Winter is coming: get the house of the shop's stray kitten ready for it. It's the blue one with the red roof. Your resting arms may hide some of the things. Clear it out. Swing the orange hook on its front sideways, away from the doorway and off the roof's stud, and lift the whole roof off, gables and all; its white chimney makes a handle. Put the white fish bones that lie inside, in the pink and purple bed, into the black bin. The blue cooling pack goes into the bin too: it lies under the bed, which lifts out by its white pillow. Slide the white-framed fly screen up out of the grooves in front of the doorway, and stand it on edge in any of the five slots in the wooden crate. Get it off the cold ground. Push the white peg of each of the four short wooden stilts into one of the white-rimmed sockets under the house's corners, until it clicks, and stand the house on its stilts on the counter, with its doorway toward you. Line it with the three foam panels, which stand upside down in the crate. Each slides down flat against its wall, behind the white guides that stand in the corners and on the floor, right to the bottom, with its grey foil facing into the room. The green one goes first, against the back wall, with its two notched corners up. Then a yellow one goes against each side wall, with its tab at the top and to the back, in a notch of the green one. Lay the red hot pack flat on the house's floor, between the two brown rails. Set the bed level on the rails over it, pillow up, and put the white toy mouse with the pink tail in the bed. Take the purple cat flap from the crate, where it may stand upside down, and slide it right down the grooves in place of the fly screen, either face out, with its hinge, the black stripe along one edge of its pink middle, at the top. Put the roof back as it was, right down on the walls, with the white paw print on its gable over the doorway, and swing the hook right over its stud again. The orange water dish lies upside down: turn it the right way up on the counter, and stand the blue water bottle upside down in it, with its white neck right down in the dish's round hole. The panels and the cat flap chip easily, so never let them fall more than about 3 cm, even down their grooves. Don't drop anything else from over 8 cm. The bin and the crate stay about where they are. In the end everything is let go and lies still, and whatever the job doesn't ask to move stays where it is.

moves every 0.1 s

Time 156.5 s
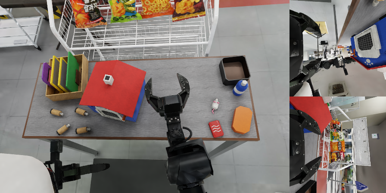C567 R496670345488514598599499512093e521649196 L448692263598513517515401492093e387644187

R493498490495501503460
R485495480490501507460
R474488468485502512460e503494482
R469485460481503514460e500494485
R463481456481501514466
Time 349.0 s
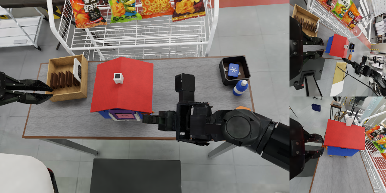C567 R479673300442576528581557511021e580592234 L409642314568571516522500403018e320576234

R487490503
R485492503
R487494501
R489496501
R493497502
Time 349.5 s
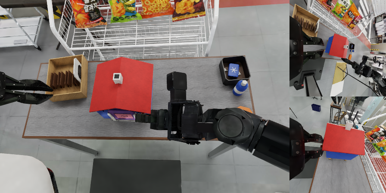C567 R474671300442576529581558512021e579594236 L409642314568571516522500403018e320576234

R495497501
R498498501
R498498501
R499498500
R499498501
R499498501
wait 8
R506493497
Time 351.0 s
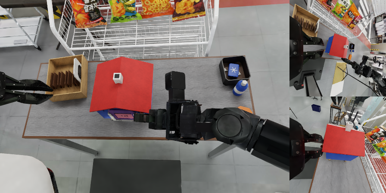C567 R473670300441576529581558512021e579594236 L409642314568571516522500403018e320576234

R512486495
R524484494501501498540
R532485493500502497540
R543501496499504493540
R551516501499507490529
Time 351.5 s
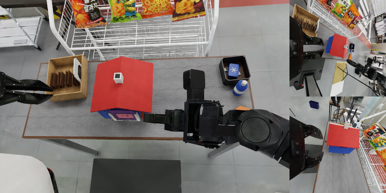C567 R489666298448579531585553508064e583583227 L409642314568571516522500403018e320576234

R555523501498508489518
R556524501498508489509
R556524501498508489500
R556524500497508489500
R556524500497508490500
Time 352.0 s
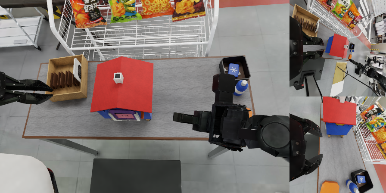C567 R516676300468588535593536495077e583577221 L409642314568571516522500403018e320576234

R556523500498508490500
R557523500498508489500
R557524500497508489500
R556524500497508489500
R556523500498508489500
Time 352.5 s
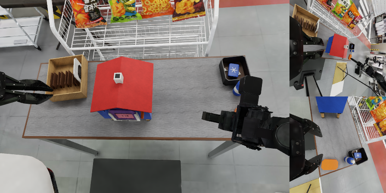C567 R542686302488593536596519482077e584576219 L409642314568571516522500403018e320576234

R555523500498508490500
R556523499497508490500
R548520498497507491500
R539517498498506492500
R526512498499504495500
